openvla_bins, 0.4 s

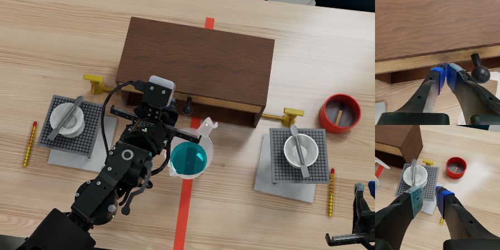R 261 90 653, -9 -65 75, 99 -10 3, 13. L -33 -45 847, 29 -53 80, 94 33 -12, 0. Camera 899, 0 -31 -95

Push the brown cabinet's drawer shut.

128 128 128 128 128 128 35 122 148 106 131 130 127 55
